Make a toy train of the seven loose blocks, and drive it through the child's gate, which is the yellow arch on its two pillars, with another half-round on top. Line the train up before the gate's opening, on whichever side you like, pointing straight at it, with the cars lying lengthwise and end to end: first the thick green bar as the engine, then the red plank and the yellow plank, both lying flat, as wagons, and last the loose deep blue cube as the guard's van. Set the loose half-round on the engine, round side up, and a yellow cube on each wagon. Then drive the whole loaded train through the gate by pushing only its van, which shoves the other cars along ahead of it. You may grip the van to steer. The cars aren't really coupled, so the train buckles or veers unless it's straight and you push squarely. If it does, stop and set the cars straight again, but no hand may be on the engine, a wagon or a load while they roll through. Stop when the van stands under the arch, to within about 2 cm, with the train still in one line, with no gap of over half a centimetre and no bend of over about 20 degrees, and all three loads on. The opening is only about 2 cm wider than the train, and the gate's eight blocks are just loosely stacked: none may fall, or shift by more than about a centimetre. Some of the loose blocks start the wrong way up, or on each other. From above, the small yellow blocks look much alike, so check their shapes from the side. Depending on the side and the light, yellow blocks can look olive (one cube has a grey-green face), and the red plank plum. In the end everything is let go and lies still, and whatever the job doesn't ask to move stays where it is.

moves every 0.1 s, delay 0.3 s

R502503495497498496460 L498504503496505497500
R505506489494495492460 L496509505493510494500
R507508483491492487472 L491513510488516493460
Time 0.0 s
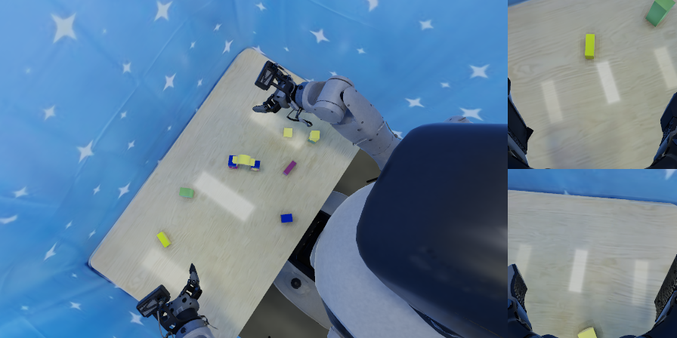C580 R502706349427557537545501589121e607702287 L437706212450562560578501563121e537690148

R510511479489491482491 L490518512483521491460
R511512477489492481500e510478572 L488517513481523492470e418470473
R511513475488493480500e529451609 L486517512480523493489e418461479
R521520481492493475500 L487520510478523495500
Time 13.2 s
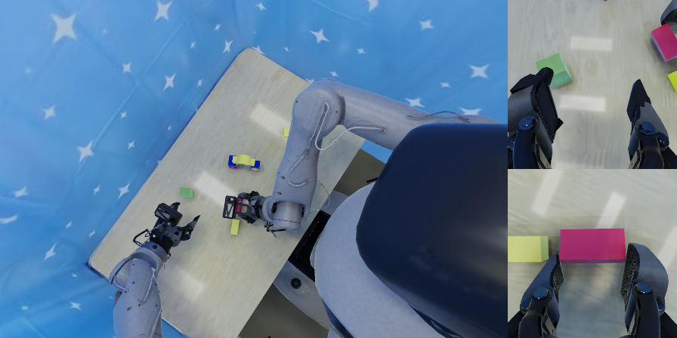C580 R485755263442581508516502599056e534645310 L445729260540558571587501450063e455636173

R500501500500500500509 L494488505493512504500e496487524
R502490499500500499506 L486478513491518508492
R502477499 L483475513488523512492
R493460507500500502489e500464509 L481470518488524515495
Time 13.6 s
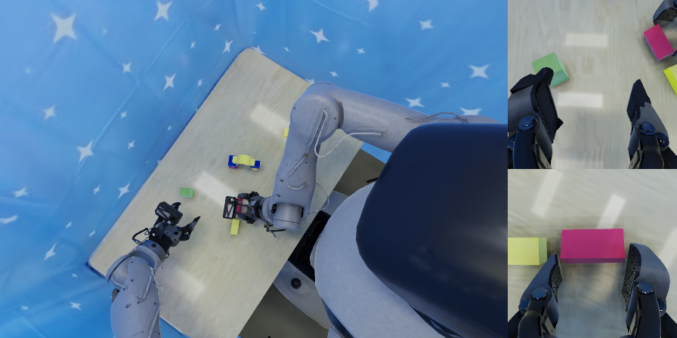C580 R484756263442581508516501599065e533643309 L444727261545562564582500443063e455634179

R487450516500499503489e502452512 L481470518488524516500
R488443528501499505493 L481471520489523518500e514475557
R495443535501499505500 L480473521489522520500e518476555
R508452544501499504500 L482484522489521523500
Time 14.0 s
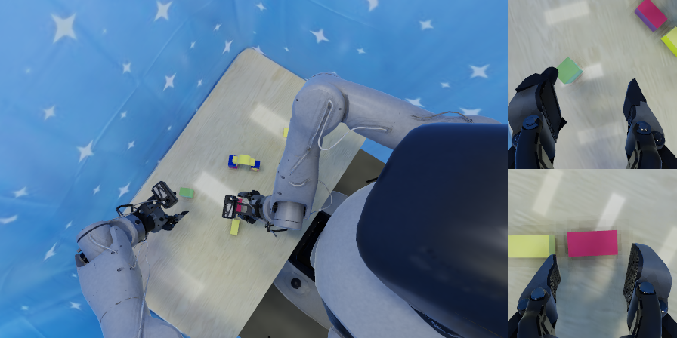C580 R483743265441580508515501599055e534633312 L439716267549580535557500418055e456626197

R517460551501499504500 L486495527491520524500
R530475555501500503500 L498516518493519524500
R537484556500500503500 L504532509494518525500
R544495553500500503500 L513538501495516524500e508482508
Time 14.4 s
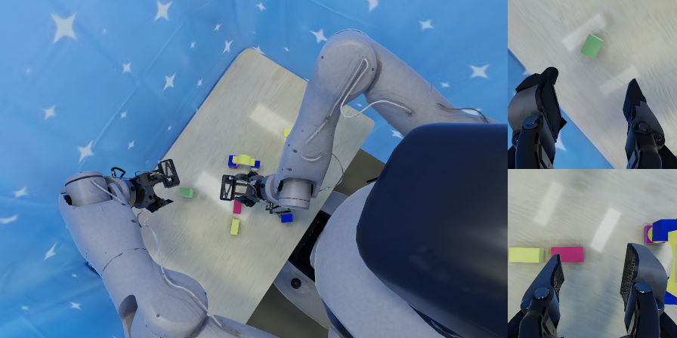C580 R485723281436576507512501599054e543615323 L432710276528595510529502404055e463618215

R547501552501501503500 L516537500497515525500e510485511
R552509547501501502500 L513537493496513526500
R553512545500500502500e542504527 L514539493497512527500
R556517541500500502500e541511526 L516538494499510525500
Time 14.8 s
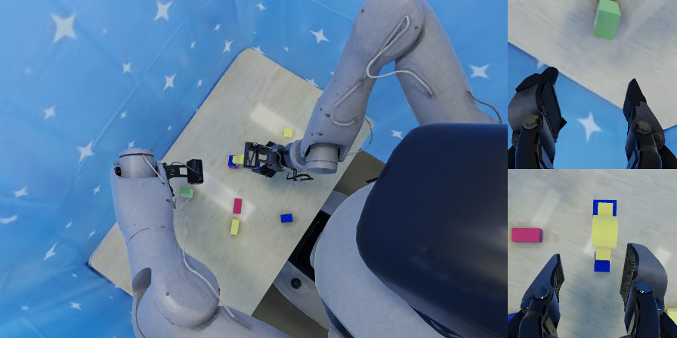C580 R501720301431572506509501600054e559606334 L433724279489599503505504400055e467615221

R558520539500502502500 L517536493500509523500
R560523532500501502500 L511527492500506517500
R561526529500501502500 L510520493499503510500
R559526521 L504509497499501505500
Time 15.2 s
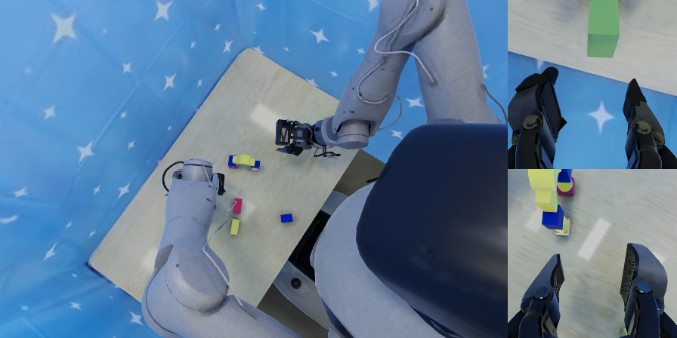C580 R521724316426568505507501600054e572608343 L436738278451587508490504401055e470617225

R556526514500501500500e526530514 L503505499
R541519506e523525511
R530514503500501500500
R514506500
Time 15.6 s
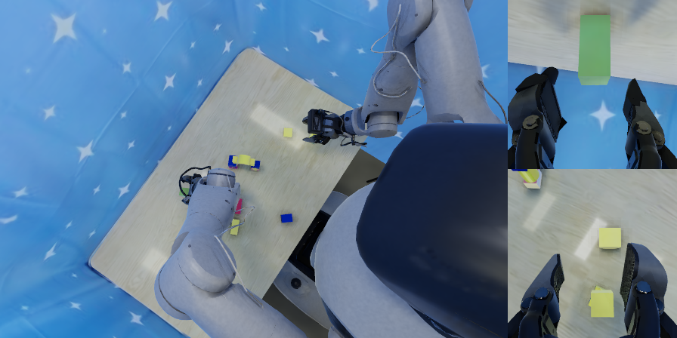C580 R543733324423564504506501600054e580617347 L439743276444583509487502401055e472622229

R507504500
hold
hold
hold
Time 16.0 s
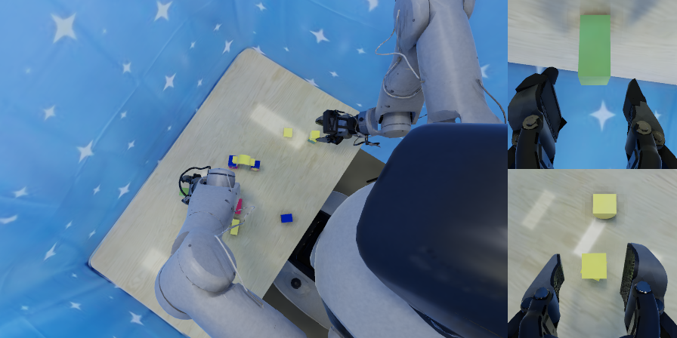C580 R550736325423564505506500600054e585622350 L439743276444583509487502401055e472623229

L500508500500501500500
L500516500501502500500
L502521498
L501521498500501500500
L501517499
L501513499
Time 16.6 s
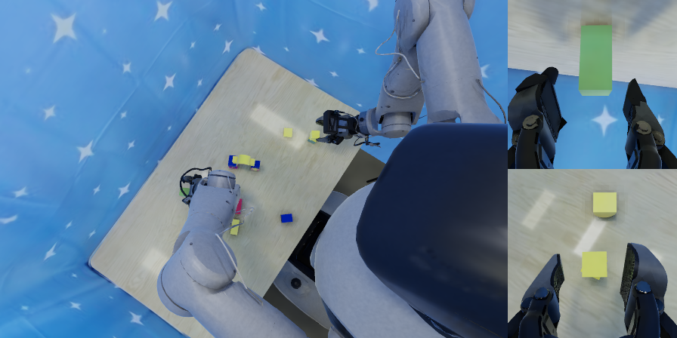C580 R551737325424564505506500600054e585622350 L438748276444582510485502401055e472626229

L501508500500500500463
L500504501500500500463
L500501501500500500476
L500501500500500500490
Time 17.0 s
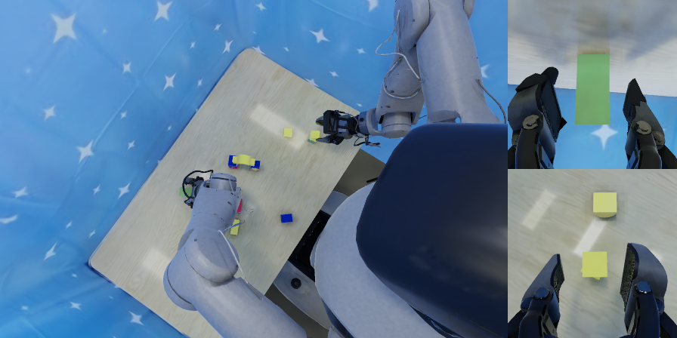C580 R551737325423564505506501600054e585622350 L439753276444582511484502401043e473631230

L501490500500500499490
L501480499500500499490
L504479501500493490490
L509484502499487480490e489486486
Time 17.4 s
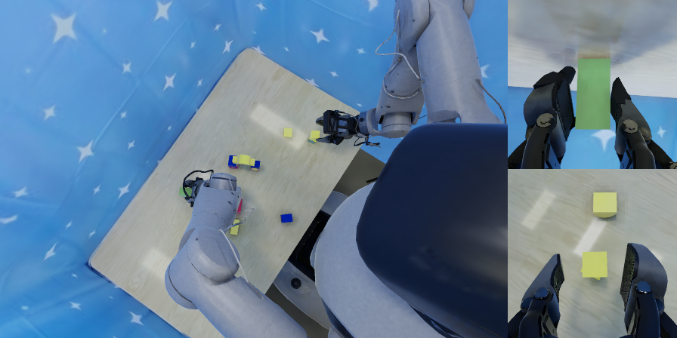C580 R551737325423564505506501600054e585622350 L439753275445583510484502401030e472630229

L511486506501484477490e489492485
L514489507503482477490
L517492507504482477490
L517493507505482477490
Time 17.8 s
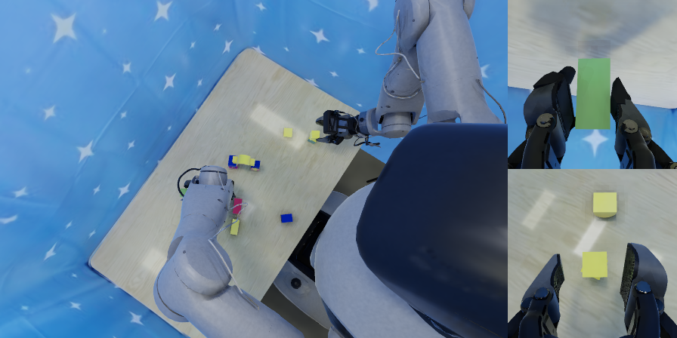C580 R551737325423564505506501600054e585622350 L443747275465594501499501400030e469625226

L518496505506482478490
L519497505507481478490
L521497504508480479490e491504485
L521497505510480480490e491503483
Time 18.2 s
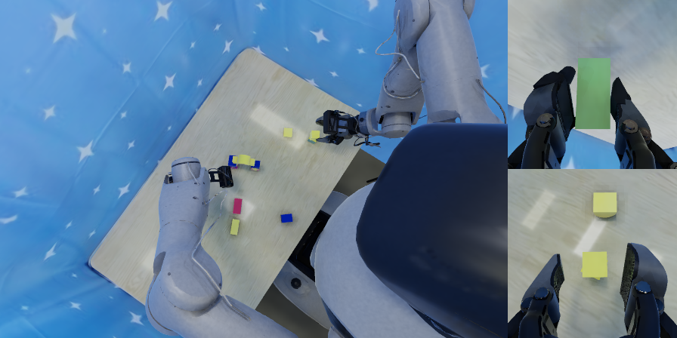C580 R551737325423564505506501600054e585622350 L451744277498600501526502403030e465625220

L521498503511480482490
L521500502511479483490
L525500503512479483490
L526499504513478485490
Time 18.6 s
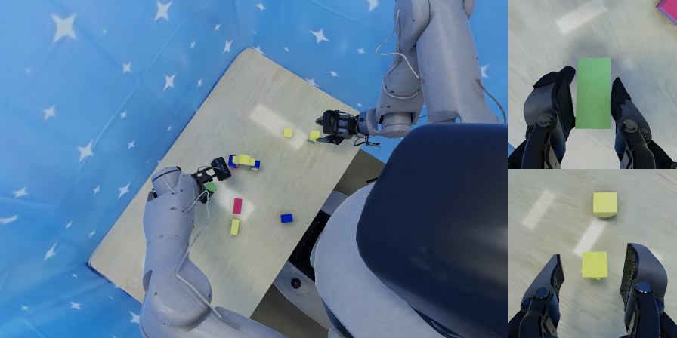C580 R551737325423564505506501600054e585622350 L460743279525595518553503415030e461628212

L528499504514477486490
L529500503514477488490
L530501502513477490490
L531501503513476491490e499527461
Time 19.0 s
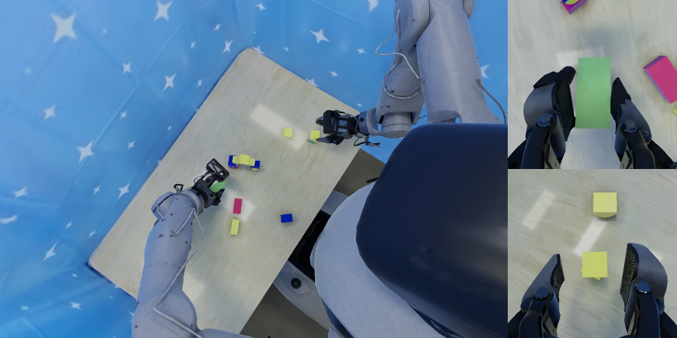C580 R551737325423564505506501600054e585622350 L469743281533583545578503438030e457632199

L530502504512477493490e503531466
L529504502510478494490
L523503502507484496490
L517503500504490497490
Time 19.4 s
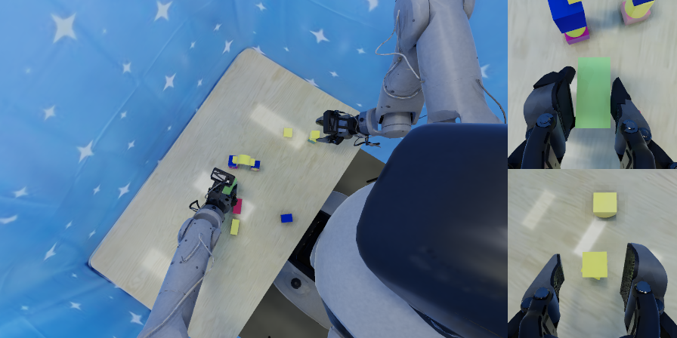C580 R551737325423564505506501600054e585622350 L478744282521569570595503469030e456640187

L507500502503495498490
L503499501
L499499501
L498499501
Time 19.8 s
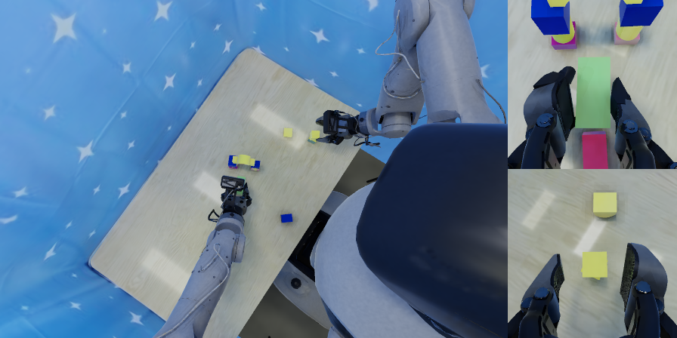C580 R551737325423564505506501600054e585622350 L485745282511563577599500485030e457647182

L498498501
L498498501
hold
hold
hold
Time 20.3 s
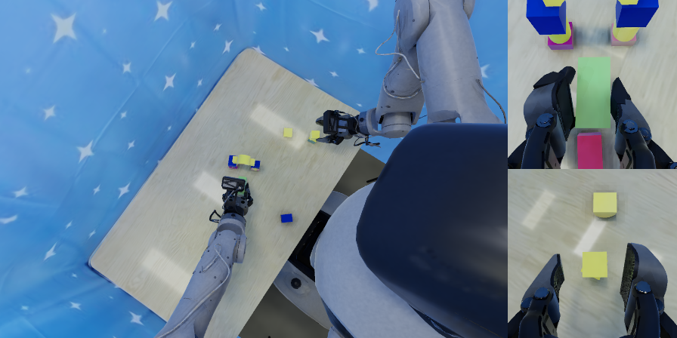C580 R551737325423564505506501600054e585623350 L485745282511562577599500486030e457648182

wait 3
R500508500 L500509496500499500490
R500516500 L499518492499498500490
R501520500 L501519492
R501520500 L502513496
R501517500 L502508499
R501514500 L502507499
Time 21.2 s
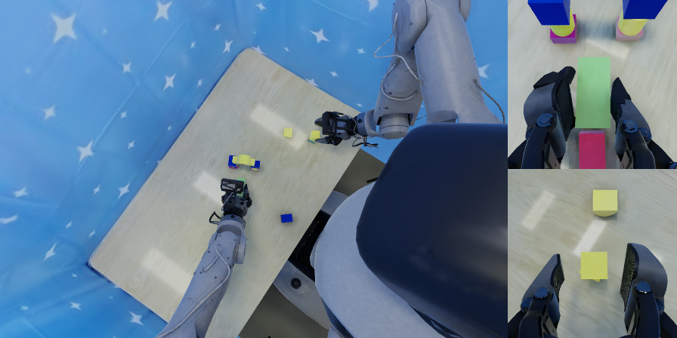C580 R550741325423564505506500600054e586627350 L484749281510563577599500488030e458650182

R501509500499501499463 L502505499500500501514
R501505500499501499463 L501503499500500501510
R501502500500500500476 L502491499500500500506
R501501501500500500489 L502480499
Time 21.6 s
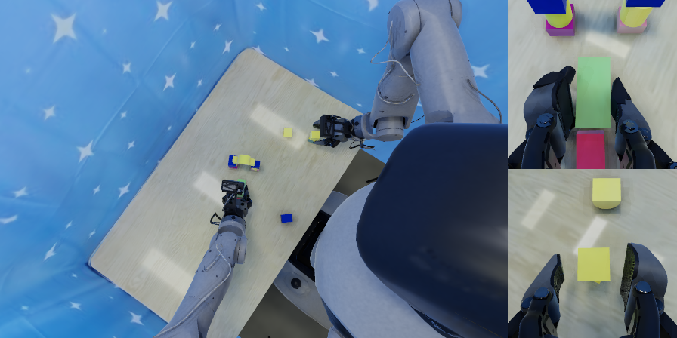C580 R550746325423564504507501600042e586632351 L484751281509562578599501488032e458651182

R501491500500500499489 L485470500496497500500
R501480500500500499489 L469466501493493501500e495477482
R488470487500491500490 L452466506492490502500e496478484
R476467474500482500490 L445472506491489500500
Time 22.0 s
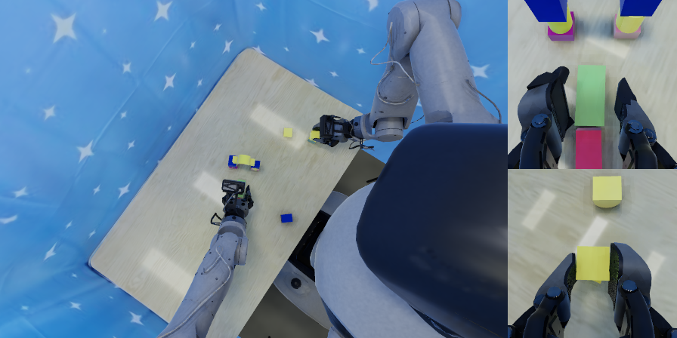C580 R551746325424564504507501600029e585630350 L483745280508565576599500490039e457647180

R466474463501478500490e469468487 L440476506491489500500
R461482457501477500490e470477486 L437479506491489501500
R457487454500477501490 L442485505492490501500
R457491453500477501490 L448489506492491500500e499499508
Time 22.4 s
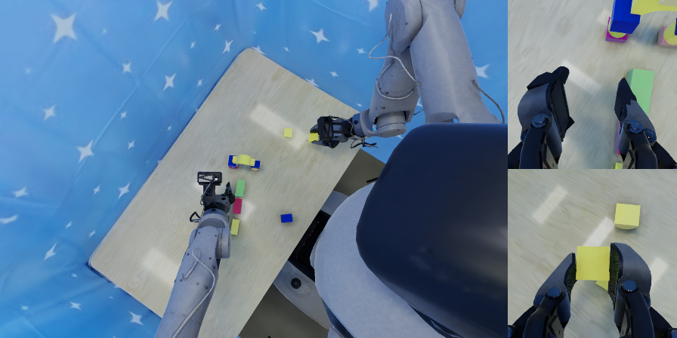C580 R543735315425565489487501599029e577620347 L462734282497575566600499505039e455639177

R459495452500477501490 L464495504494494500500e500504507
R458496452501476501490 L476498504497496500500
R459499452501476501490e471496479 L491503500
R458500451500476501490e474500480 L497501500
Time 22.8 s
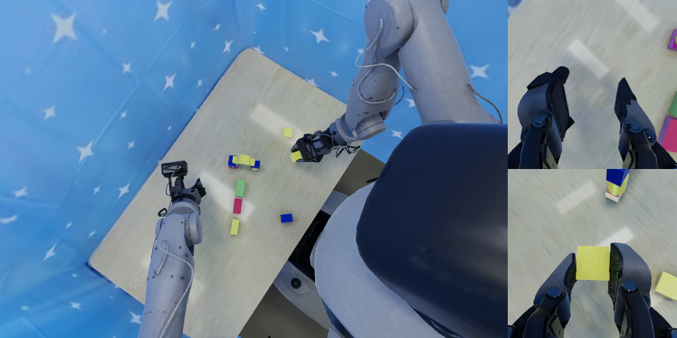C580 R526731297432564466457502590029e564614340 L441729284489581557598501517039e455636179

R458502453500478501490
R458504452501477501490
R460507451501476501490
R460508451500477501490e474519475
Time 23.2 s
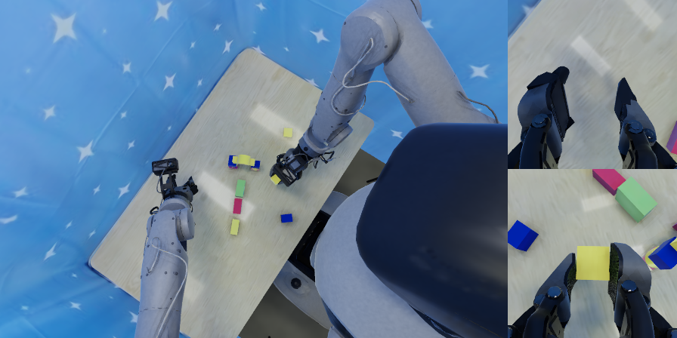C580 R509732278446564445430502571029e551614331 L439729284488583555598501519039e455636180

R460511452500477501490e477526476
R459512453500478501490
R463515458501480501490
R468517462501482501490
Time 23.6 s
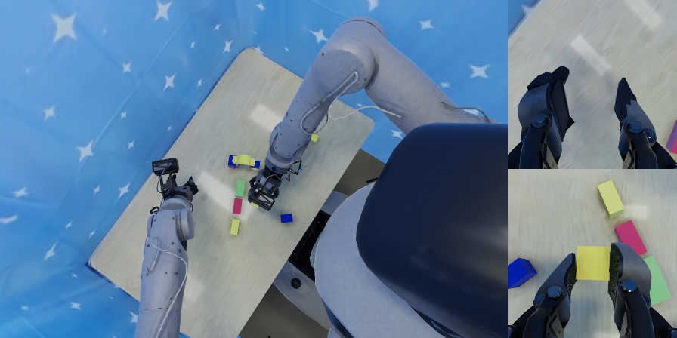C580 R493735259467564431410502544029e539620320 L439729284489583555598501518039e455636180

R478515473500487501490e491536483
R486512480500492501490e498530493
R493507491
R497502497
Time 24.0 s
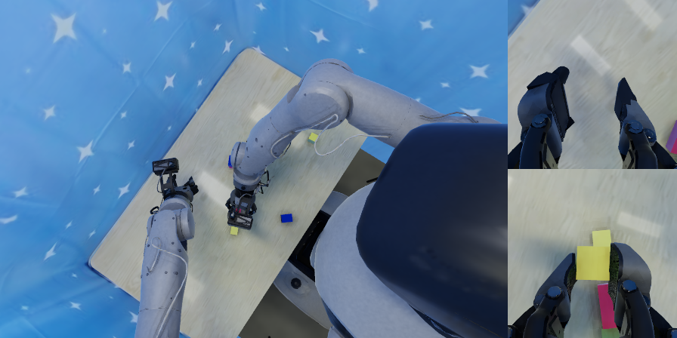C580 R480741244486565425402501519029e532631310 L439729284489583555598501518039e455636180

hold
hold
hold
hold
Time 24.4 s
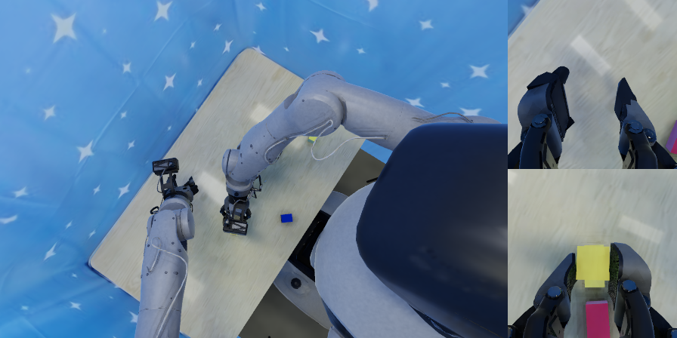C580 R478742242487565425402501517029e532638308 L439729284489583555598501518039e455636180

hold
R500509500
R500518501499499500490
R502517500
R501512500
R500506499e504512506
R501505500e505511508
R499502501499501500514
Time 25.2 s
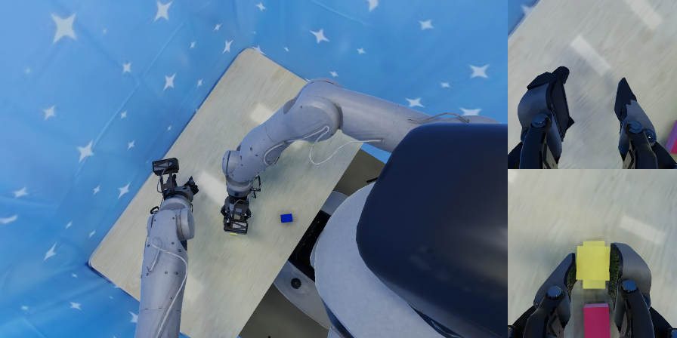C580 R478748242488564424401501516029e532642308 L439729284489583555598501518039e455636180

R499501502500500500510
R500500501500500500506
hold
hold
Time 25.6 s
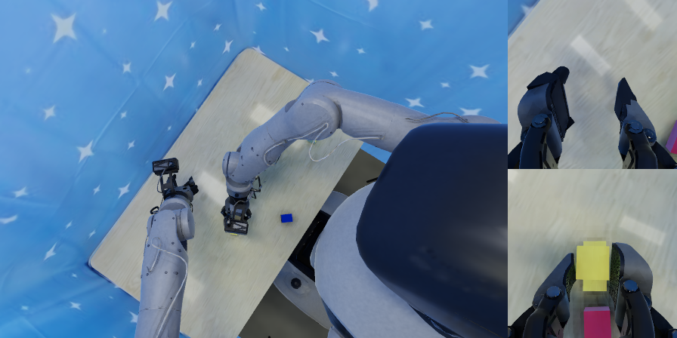C580 R478749242489564424401501516038e533645309 L439729284489583555598501518039e455636180

hold
R500489500
R500478500
R502463510500509500522
R506454518500516500522e521457543
R517455534499520500514e535459555
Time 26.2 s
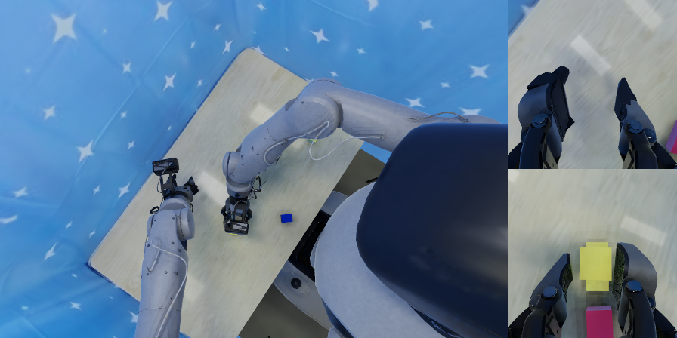C580 R479745242489564424401501516038e535640313 L439729284489583555598501518039e455636180

R522459544498523501500
R528470553499523500500
R530477555498523500500
R531484557498523500500e564491544
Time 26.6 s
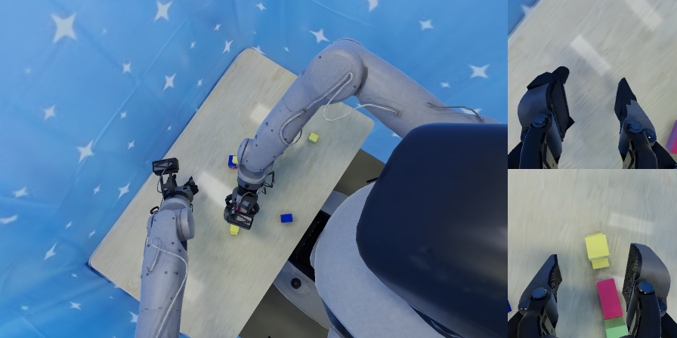C580 R484729253467563430409500542059e545627327 L439729284489583555598501518039e455636180

R531488557499523500500e570498540
R530493557498525500500
R531496557498525500500
R532501557498524500500
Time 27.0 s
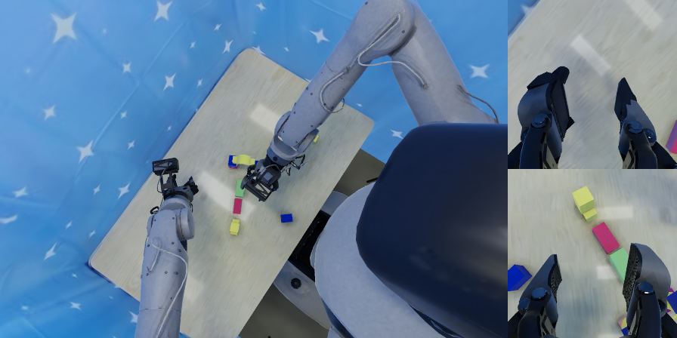C580 R496722276446562443427500569059e568620343 L439729284489583555598501518039e455636180

R530504557499523501500e572512510
R530511557499524501500e570519505
R530516556498525501500
R530524552499524501500
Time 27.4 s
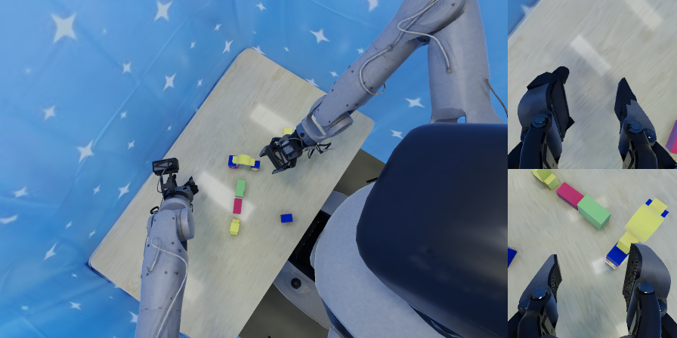C580 R509722299430561463453500588059e594621350 L439729284489583555598501518039e455636180

R528530551500524501500
R525536541499522500500e521527496
R522539532499520499500e506528498
R516532520499514499500
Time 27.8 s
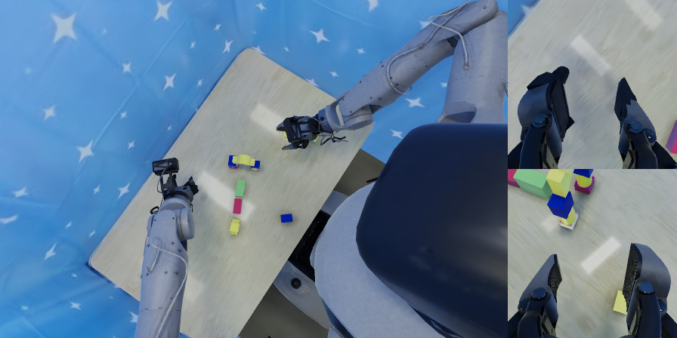C580 R520730321420559489486500599059e612629350 L439729284489583555598501518039e455636180

R511525509499508499500
R504513502499503500500
R502506499
hold
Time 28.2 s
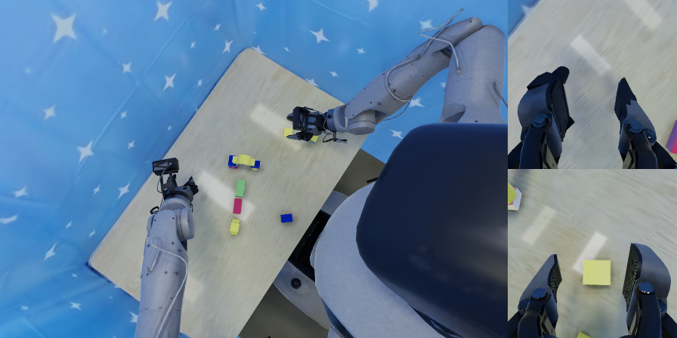C580 R527742331419558506508501600059e615637349 L439729284489583555598501518039e455636180

hold
hold
R500508500
R500516500
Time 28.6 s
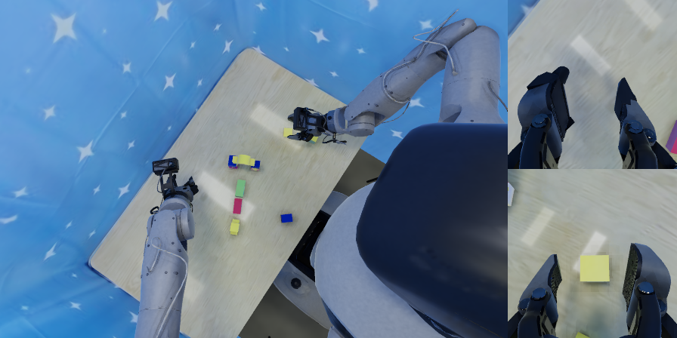C580 R527744331419559506508501600059e613639349 L439729284489583555598501518039e455636180

R501520499
R501520498
R501517498
R501515498
R500509499500500499464
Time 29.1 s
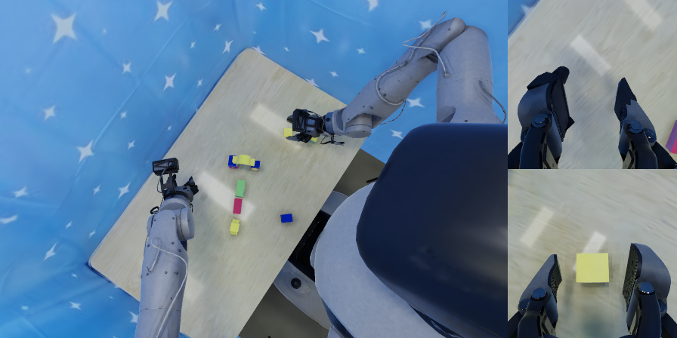C580 R527750331419558506509501600059e609642350 L439729284489583555598501518039e455636180

R500505499501500499464
R500502500501500500477
R501501499500500500490
R502501500500500499490
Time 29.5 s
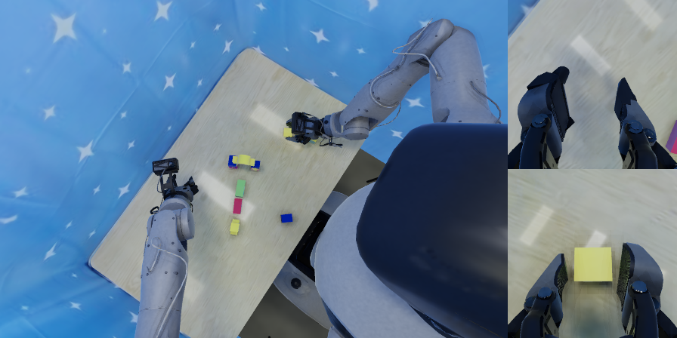C580 R527754331419559507509501600035e605645350 L439729284489583555598501518039e455636180

R501501500500500499490
R501491499
R501480498500500498490
R497474487500494489490e520475501
